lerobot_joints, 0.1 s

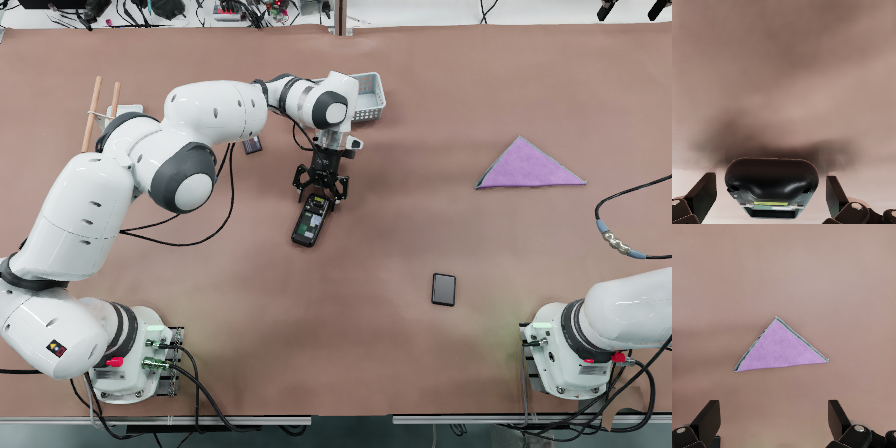R joints -1 1 0 -90 -1 86 3, 538 -532 454, -10 -3 -99, -3 -100 3, 88. L joints -37 61 -11 -68 -9 88 -26, 340 81 13, -69 21 -69, -29 -96 0, 88. Camera -98 28 1036, 35 0 -94, -1 -100 0
{"right_j1.pos": -0.6, "right_j2.pos": 1.3, "right_j3.pos": 0.3, "right_j4.pos": -90.0, "right_j5.pos": -1.1, "right_j6.pos": 86.3, "right_j7.pos": 3.3, "right_grip.pos": 100, "left_j1.pos": -36.9, "left_j2.pos": 60.9, "left_j3.pos": -11.1, "left_j4.pos": -68.4, "left_j5.pos": -9.0, "left_j6.pos": 87.7, "left_j7.pos": -25.6, "left_grip.pos": 100}

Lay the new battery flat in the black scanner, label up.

{"right_j1.pos": -0.6, "right_j2.pos": 1.3, "right_j3.pos": 0.3, "right_j4.pos": -90.0, "right_j5.pos": -1.1, "right_j6.pos": 86.3, "right_j7.pos": 3.3, "right_grip.pos": 100, "left_j1.pos": -37.0, "left_j2.pos": 60.3, "left_j3.pos": -11.2, "left_j4.pos": -68.8, "left_j5.pos": -8.9, "left_j6.pos": 87.8, "left_j7.pos": -25.8, "left_grip.pos": 100}
